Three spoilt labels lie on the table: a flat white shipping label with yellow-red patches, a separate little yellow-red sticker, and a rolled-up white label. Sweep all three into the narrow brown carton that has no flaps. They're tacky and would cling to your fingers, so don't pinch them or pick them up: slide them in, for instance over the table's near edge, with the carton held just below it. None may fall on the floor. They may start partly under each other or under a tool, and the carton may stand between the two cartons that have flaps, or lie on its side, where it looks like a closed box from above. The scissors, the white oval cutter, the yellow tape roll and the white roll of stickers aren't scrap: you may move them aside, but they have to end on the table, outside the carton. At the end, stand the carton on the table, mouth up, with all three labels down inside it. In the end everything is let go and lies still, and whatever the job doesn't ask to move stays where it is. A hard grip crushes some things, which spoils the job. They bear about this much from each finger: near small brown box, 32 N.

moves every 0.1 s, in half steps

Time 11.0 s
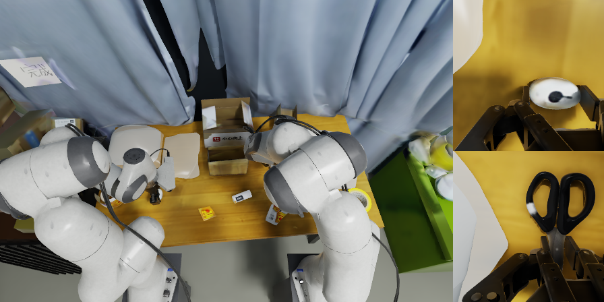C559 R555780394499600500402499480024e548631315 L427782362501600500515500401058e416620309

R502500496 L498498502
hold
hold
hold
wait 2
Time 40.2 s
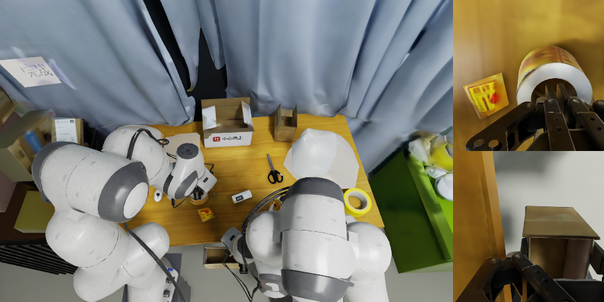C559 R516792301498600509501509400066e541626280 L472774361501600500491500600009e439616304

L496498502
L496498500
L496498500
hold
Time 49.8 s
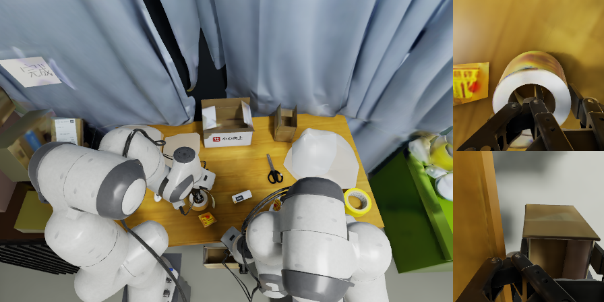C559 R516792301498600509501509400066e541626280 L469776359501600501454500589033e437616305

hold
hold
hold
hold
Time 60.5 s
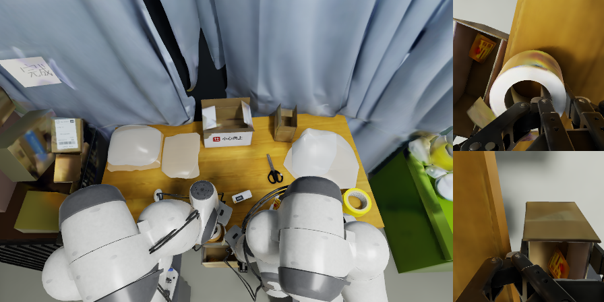C559 R514791302491599510498510400066e540627281 L484775328500600501465499594019e453616273

L501502494
L501502494
L501502494
L502502496
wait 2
L502490504
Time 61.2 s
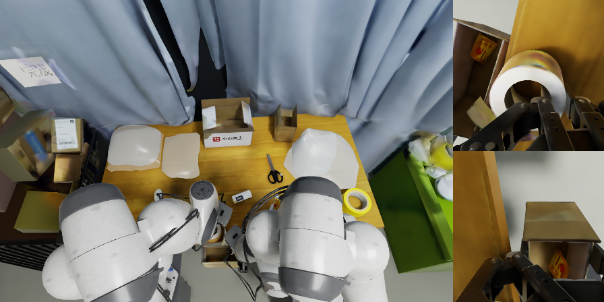C559 R514791302491599510498510400066e540627281 L484775328500600500465500594019e452616273

L501480508
L503464526
L506450545
L511452575504496502490
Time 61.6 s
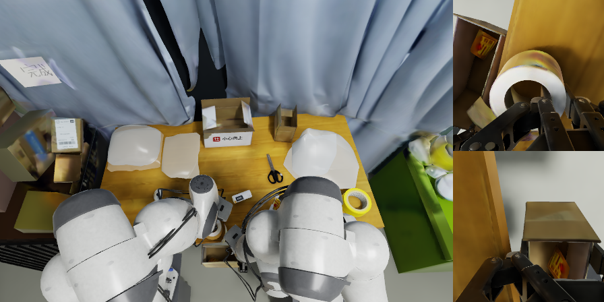C559 R514791302491599510498510400066e540627281 L485772331501600498464502593019e452616271

L515460596506494503490
L516470608504488502490
L519480610500484502490
L528488605496482502490
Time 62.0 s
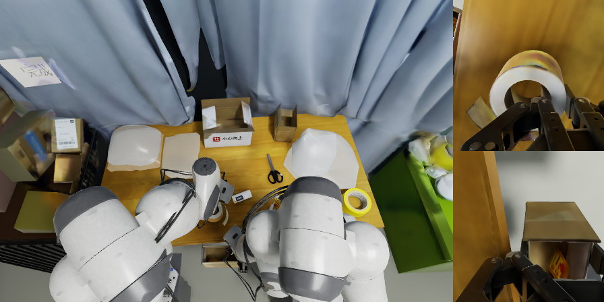C559 R514791302491599510498510400066e540627281 L486767348499600503462497592019e454616275

L538492602494482499490
L544492601494482497490
L550490601495480493490
L563486599495478493490
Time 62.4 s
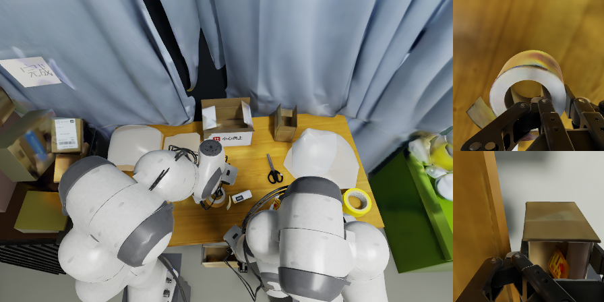C559 R514791302491599510498510400066e540627281 L489766362499600502456498590019e454616290

L573484600497476494490e586532526
L592486589496474500490e624546502
L607496573495474506490
L624508544497474512490
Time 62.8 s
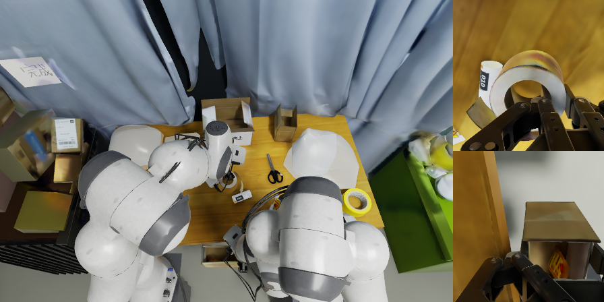C559 R514791302491599510498510400066e540627281 L502761375505600500445503583019e462619294

L638516526499470512490
L646520504499462512490
L650520489499458510490
Re502498502 L605520490499468508490e585554474
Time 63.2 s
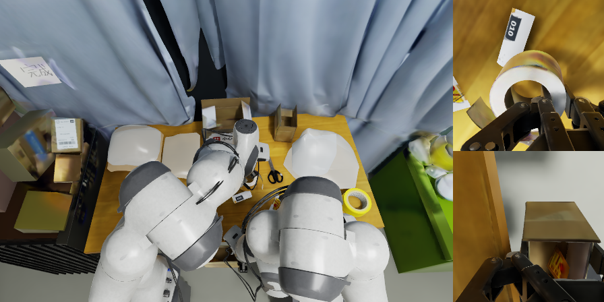C559 R514791302491599510498510400066e540626281 L522761375502600501433501574019e476626290

Re502500502 L565516494499478506490e553534491
Re502500502 L528514501498486504490e523518506
L556510483496478502490
Re502500502 L552506483496480500490e514512505
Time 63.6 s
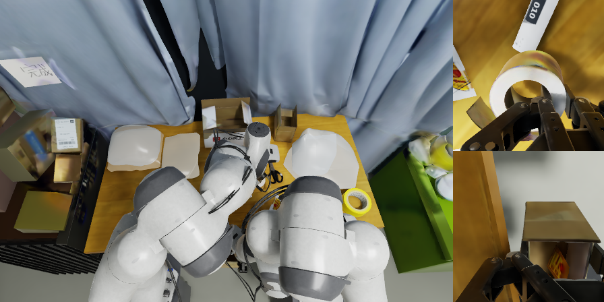C559 R514791302491599510497509400066e540626281 L528762374500600501428499569019e481629289

Re500500500 L546506484498484500490e509508511
Re500500500 L529508491498490502490e502504518
Re500500500 L514508499498492502490e496500524
L554504483498482500490
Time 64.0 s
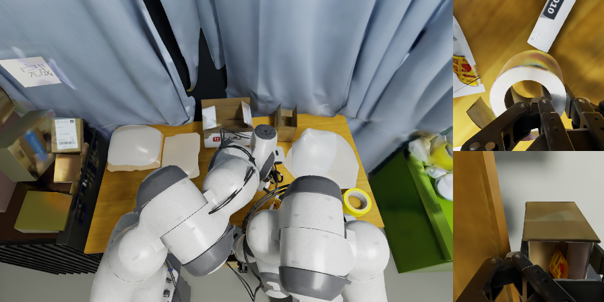C559 R514791302491599510498510400066e540626281 L532763372499600501425499566019e481630289

Re500500500 L554500483498482498490e505506511
Re500500500 L550498483498488498490e501502512
L566502462500482500490
Re500500500 L549504471500484500490e506506505
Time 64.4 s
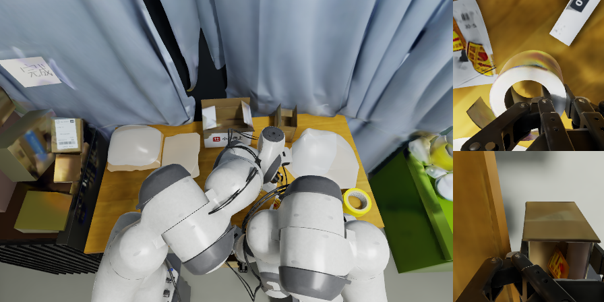C559 R514791302491599510498510400066e540626282 L539763369500600500420500560019e482630290

Re500500500 L538502478500488500490e501502508
Re500500500 L523502488500494500490e494498518
Re500500500 L512500499e490496523
L546500478500486498490
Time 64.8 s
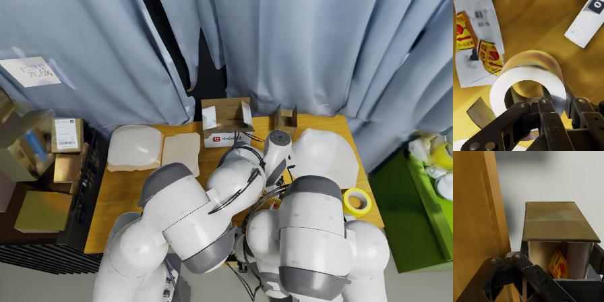C559 R514791302491599510498510400066e540626281 L542764366499600500418499558019e482631291

Re500500500 L547496474498486496490e499500508
Re500500500 L543496474500490498490e495498508
Re500500500 L526498484e490496515
Re500500500 L511498495e486492521
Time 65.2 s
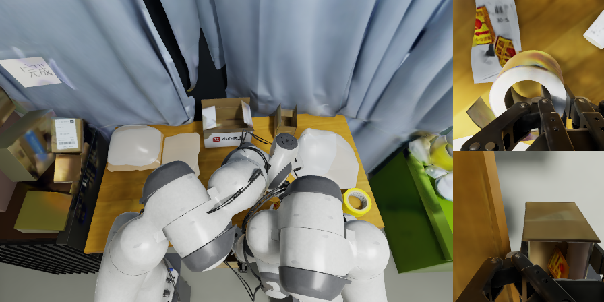C559 R514791302491599510498510400066e540626282 L547764363498600500416498554019e482631292

L537498469500488498490
Re500500500 L535496467500488496490e494496503
Re500500500 L533496469500492496490e494496503
Re500500500 L520498480e491496511
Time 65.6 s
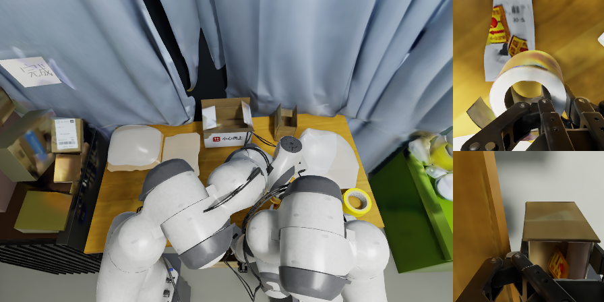C559 R514791302491599510498510400066e540626282 L551764360499600500414499550019e482630293

Re500500500 L509498493e488494517
Re500500500 Le486494521
L533500467500490500490
Re500500500 L534500465500492500490e502502502
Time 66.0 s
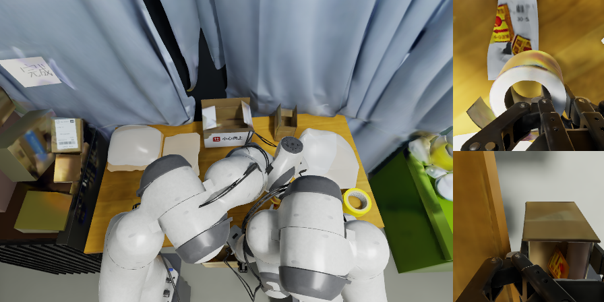C559 R514791302491599510498510400066e540626282 L552764359500600500412500548019e480630296

Re500500500 L531502467e502502504
Re500500498 L518504480e497500510
Re500500498 L507504495e494500518
L529506469500490500490
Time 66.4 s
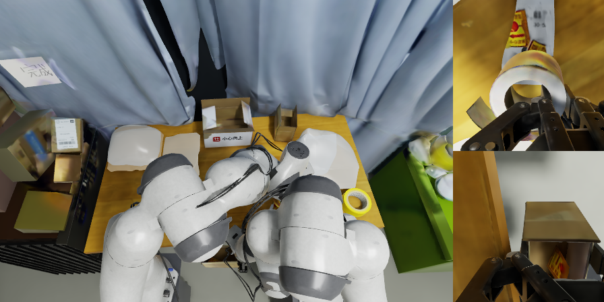C559 R514791302491599510498510400066e540626282 L556764355500600500411500546019e480630296

Re500500498 L527504469500490500490e504504502
Re500500498 L527504469500494500490e502502502
Re500500498 L516504479e499502510
Re500500498 L507504495e494500516
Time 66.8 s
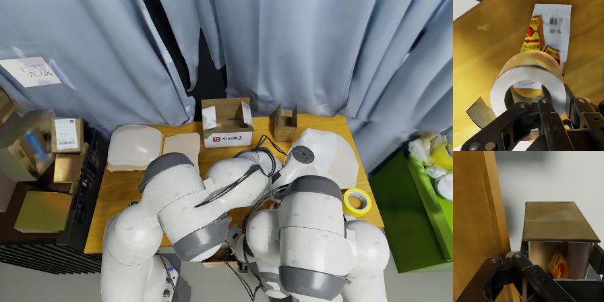C559 R514791302491599510498510400066e540626282 L559765351500600500410500544019e480630297

hold
hold
hold
L505502494
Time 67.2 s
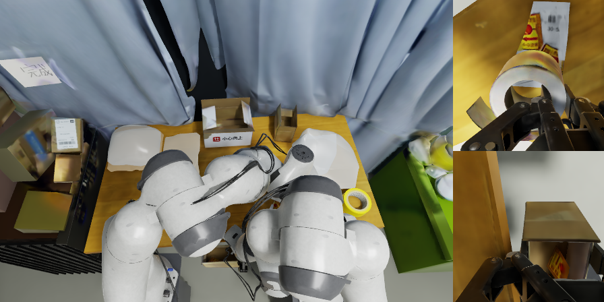C559 R514791302491599510498510400066e540626282 L559765352500600500410500543019e480630298

L503502494
L502502496
hold
hold
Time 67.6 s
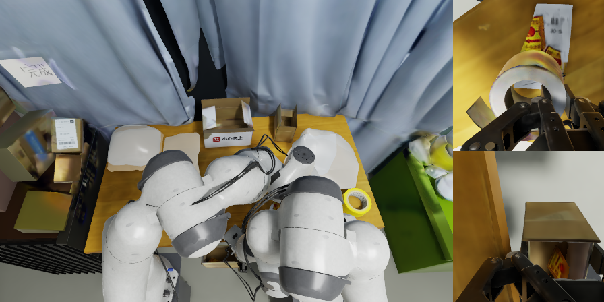C559 R514791302491599510498510400066e540626281 L559765351500600500410500543019e480630298

hold
hold
R499500492
R495500485
R491500465
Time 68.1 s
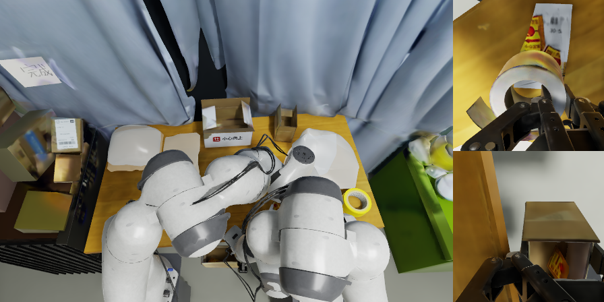C559 R514791301491599510497509400066e540626280 L559765351500600500410500543019e480630298

R489500447 Le512504479
R487500428 L505502507500510500490e518508476
R484500418 L511504511500520500490
R482500414 L524508518498546500490
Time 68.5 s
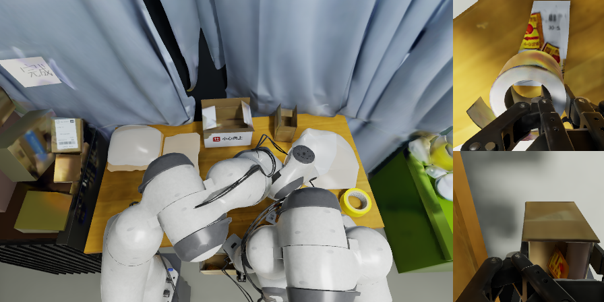C559 R513791293491599510497510401066e540626274 L560764352500600501412500548019e481630297

R482500416 L535512532498564502490
R483498432 L542514544498576502490e552542499
R485498446 L548516547496582504490e558550500
R489496467 L550518547496586504490
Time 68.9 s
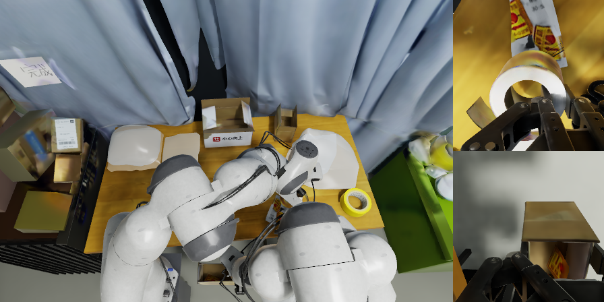C559 R511792284491599510497510401066e542626268 L564764357501600501430500572019e484633297

R494496479 L554518545498590504490
R495496485 L554518545498590504490e558558508
R497496488 L554518545496590504490e556562507
R497496488 L552518547496588504490
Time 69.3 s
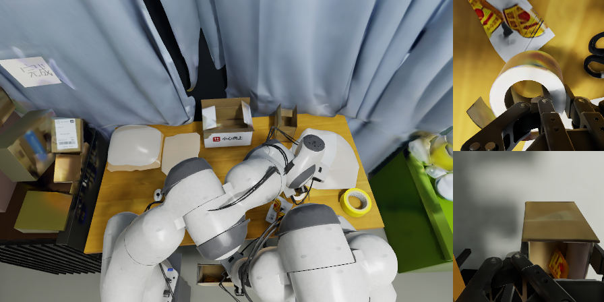C559 R511792283491599510497510401066e542626267 L570766364501600502467499594019e490639299

R497498488 L552518545498586504490
R497498488 L543528534496568504490
R497498492 L532538525496550504490e548562499
L519546512494530503490e543556494
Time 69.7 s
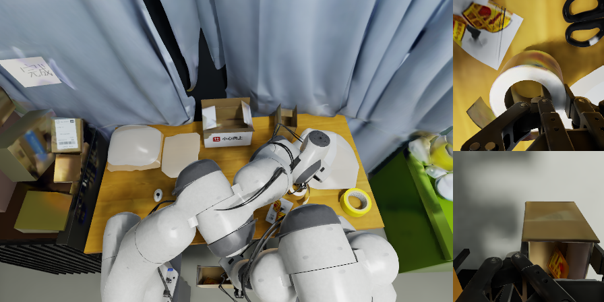C559 R510791282491599510496509401066e542626267 L576768369501600502502498600019e495645301

Re499498506 L514538505496518504490e533542495
R500500504 L510536499496512504490
R500500504 L508526499496508502490
R499500506 L506520499496506502490
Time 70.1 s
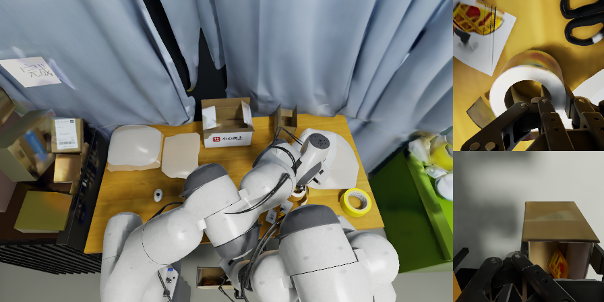C559 R510791281491599510498510400066e543626267 L577774370500600502507498600019e498650301

R499500508 L504514498496506502514
R499500506 L506510499496506500514
L506508499496506500514
L504508498496506500507
